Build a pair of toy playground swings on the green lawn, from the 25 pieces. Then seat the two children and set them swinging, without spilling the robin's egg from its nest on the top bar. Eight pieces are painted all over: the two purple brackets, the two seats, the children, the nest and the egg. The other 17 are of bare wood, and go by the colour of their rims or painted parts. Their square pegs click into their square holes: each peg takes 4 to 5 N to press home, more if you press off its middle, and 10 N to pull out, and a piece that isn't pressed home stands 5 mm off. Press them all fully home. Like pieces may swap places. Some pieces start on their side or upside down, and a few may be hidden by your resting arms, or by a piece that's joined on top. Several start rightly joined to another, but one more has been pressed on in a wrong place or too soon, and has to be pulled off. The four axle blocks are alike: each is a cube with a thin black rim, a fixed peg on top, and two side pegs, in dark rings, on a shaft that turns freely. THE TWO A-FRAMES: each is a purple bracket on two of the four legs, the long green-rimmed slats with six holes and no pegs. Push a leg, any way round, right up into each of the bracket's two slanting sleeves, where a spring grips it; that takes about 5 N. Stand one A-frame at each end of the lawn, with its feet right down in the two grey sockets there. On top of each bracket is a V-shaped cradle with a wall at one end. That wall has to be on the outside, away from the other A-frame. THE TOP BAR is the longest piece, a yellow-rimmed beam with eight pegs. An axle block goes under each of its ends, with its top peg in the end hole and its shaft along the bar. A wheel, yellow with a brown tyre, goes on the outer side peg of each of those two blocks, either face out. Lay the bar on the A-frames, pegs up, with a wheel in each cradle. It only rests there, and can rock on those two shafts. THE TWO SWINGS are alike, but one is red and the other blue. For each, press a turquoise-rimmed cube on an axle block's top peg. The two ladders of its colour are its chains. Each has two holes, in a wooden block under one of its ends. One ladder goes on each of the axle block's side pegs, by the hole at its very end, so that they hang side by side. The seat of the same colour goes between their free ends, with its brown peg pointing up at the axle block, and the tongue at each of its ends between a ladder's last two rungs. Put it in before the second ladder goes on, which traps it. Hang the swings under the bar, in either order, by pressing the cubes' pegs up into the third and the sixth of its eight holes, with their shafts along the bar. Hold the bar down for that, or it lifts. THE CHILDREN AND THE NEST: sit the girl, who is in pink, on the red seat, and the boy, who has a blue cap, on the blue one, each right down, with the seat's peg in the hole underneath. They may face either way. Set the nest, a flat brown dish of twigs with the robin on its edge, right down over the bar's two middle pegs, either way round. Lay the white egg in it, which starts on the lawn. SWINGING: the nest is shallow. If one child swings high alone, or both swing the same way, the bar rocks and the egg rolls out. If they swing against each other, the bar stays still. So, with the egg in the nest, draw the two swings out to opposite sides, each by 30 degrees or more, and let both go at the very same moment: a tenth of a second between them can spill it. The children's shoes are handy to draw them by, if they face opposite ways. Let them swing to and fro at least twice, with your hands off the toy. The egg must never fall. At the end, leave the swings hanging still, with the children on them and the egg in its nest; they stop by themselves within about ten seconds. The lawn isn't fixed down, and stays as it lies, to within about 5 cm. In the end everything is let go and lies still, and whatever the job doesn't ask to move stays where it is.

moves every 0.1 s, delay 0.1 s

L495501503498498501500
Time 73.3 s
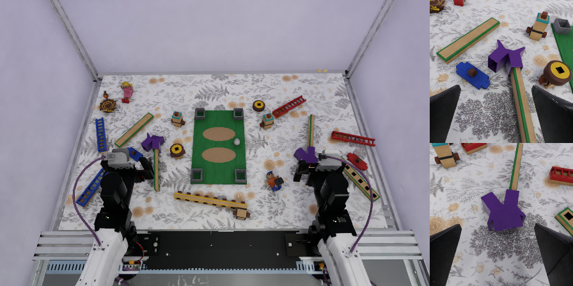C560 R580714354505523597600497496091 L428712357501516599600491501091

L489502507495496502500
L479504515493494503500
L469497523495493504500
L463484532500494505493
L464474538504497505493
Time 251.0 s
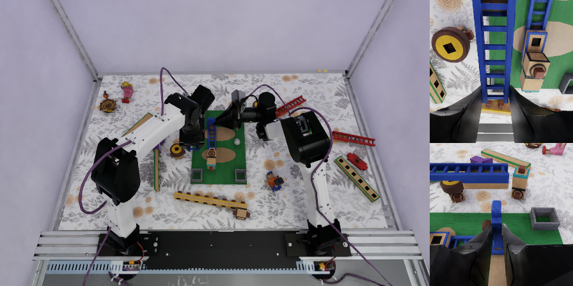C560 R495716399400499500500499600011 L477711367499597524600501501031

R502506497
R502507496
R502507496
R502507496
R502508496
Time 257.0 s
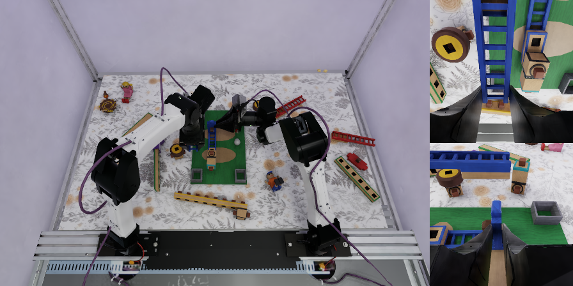C560 R495720398400499502502498600011 L477711367499597524600501501031

R500504500
R500504500
R500504500
R500504500
R500504500
R500504500
R500504500
R500504500
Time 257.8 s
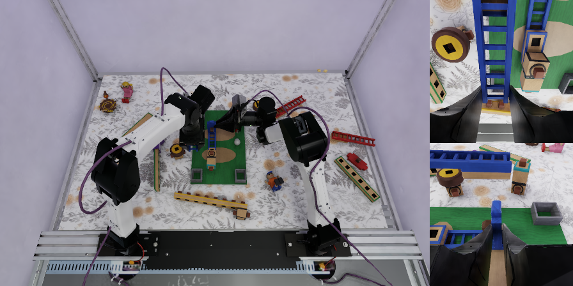C560 R495720399400499501501497600011 L477711367499597524600501501031

R500504500 L505499500
R500503500 L511499499
R500503500 L521497499
R500503500 L529498497
R501503500 L530502496498498502490
R500504500 L524507495497497503490
R500503500 L516509495497496504490
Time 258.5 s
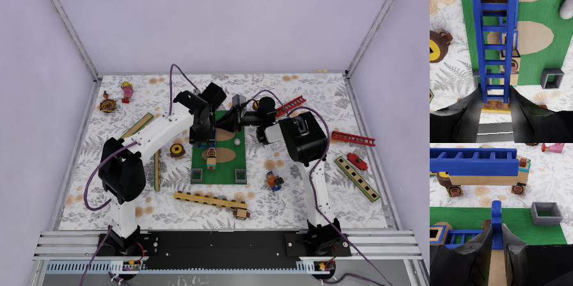C560 R495720399400499501501497600011 L489707367504596527600497497031

R500503499 L510509496497495504490
R501503500 L508510498498495504490
R500503499 L505511499498495504490
R500503500 L501514499498496505490
R501503500 L499516499498497505490
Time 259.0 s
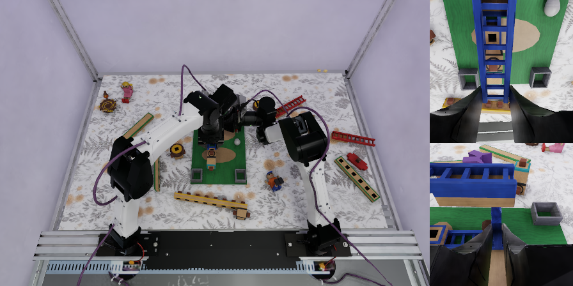C560 R495720399400499501501497600011 L494708366504596527600496498031

R500503499 L497516500498497504490
R501503499 L496517500499497504490
R500503500 L496519500499497504490
R500503499 L496519500499497504490
R500503499 L495518499498497504490
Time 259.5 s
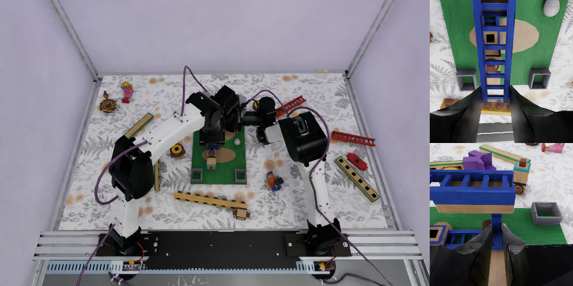C560 R495720399400499501501497600011 L494709366504596527600497498031

R500503499 L495516500498497504490
R501503500 L495515499498497504490
R500503499 L495515499498497504490
R501503499 L495515499498497504490
R501503500 L495515499498497504490
R501503500 L495515499498497504490
R500503499 L496514499498497504490
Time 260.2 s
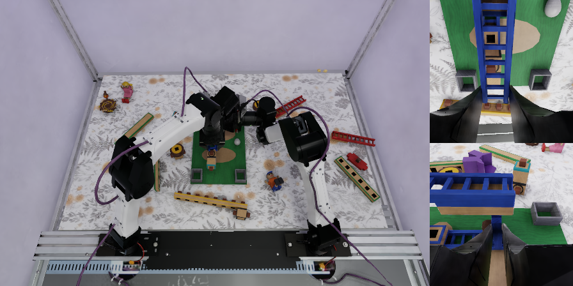C560 R495720399400499501501497600011 L494710366503596527600497499031

R500503499 L497512499499498503490
R500503499 L498507500
R501503500 L498504499
R501503499 L498504498
R500503499 L499503497
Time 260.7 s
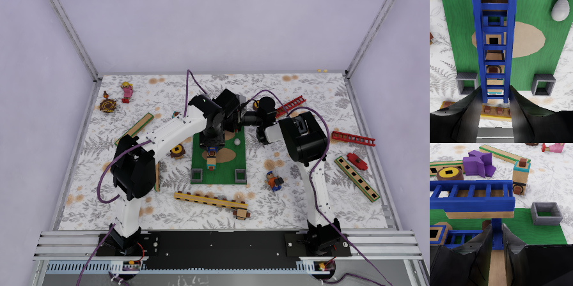C560 R495720399400499501501497600011 L494712367500596527600500501031

R500503499 L498503497
R501503500 L498503497
R501503500 L498503497
R500503499 L498503497
R500503499 L499503497
R501503499 L498503497
R501503500 L499503497
R501503499 L498503497
R501503500 L498503497
R500503499 L498503497
R500503499 L498503497
R500503499 L499503497
R501503499 L499503497
R501503500 L499502496
R501503499 L499502496
R500503499 L499502496
R501503499 L499502497
R501503499 L499502497
R500503499 L499502497
R501503499 L499502496
R501503499 L499502496
R500503499 L499502496
R501503500 L499502497
R501503499 L499502497
R500503499 L499502497
R500503499 L499502496
R501503499 L498503498497499500490
R501503499 L496505499496498500490
R500503499 L495506500496498499490
R500503499 L495508501495497499490
R501503499 L491511500495497501490
R501503500 L487513499495497502490
R501503500 L489514492492498503490
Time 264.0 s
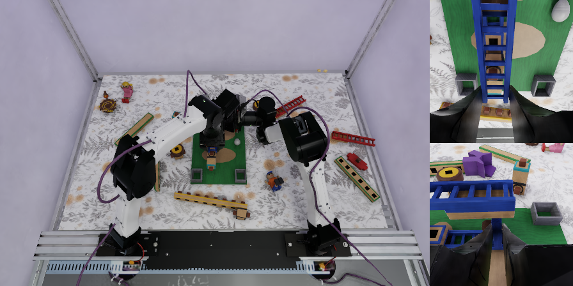C560 R495720399400499501501497600011 L494713367501596527600499501031

R500503499 L492514484490500503490
R501503499 L500509490492500499490
R501503499 L506507496495500497490
R500503499 L504505503498498497490
R500503499 L501504511500497497490
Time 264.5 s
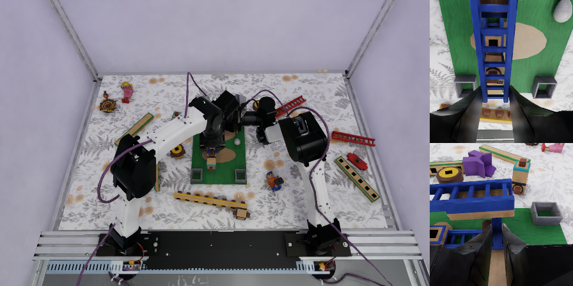C560 R495720399400499501501497600011 L494714367501596526600499501031

R501503499 L493506508499497500490
R501503499 L486507506498497503490
R501503499 L486509498495498504490
R501503499 L487510490492500505490
R500503499 L492509489492500504490
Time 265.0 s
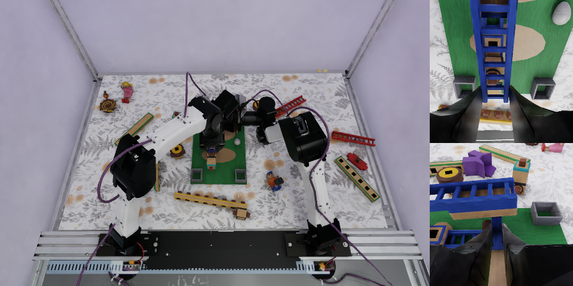C560 R495720399400499501501498600011 L494715367501596527600498502031

R500503499 L498508489492501501490
R501503499 L499507494494500500490
R501503499 L500505500497499499490
R500503499 L498505503
R501503499 L495505505498498501490
R501503499 L491506501497498503490
R500503499 L488507499496498504490
R500503499 L489507498495499503490
R501503499 L491507496495499503490
R501503499 L493507494494500503490
R501503499 L494507493494500502490
R501503499 L495507495495500502490
R501503499 L496506496496500501490
R500503499 L496506497496500501490
R500503499 L497505497496500501490
R500503499 L496505497496500501490
R500503499 L496505497496500501490
R501503499 L496505497496500501490
R501503499 L496505497496500501490
R500503499 L496505497496500501490
R500503499 L496505497496500501490
R501503499 L496504498497500501490
R501503499 L496504498497500501490
R500503499 L496503498
R500503499 L496502498
R501503499 L496502498
R501503499 L496502498
R500503499 L496502498
R501503499 L496502498
R500503499 L496502498
R500503499 L496502498
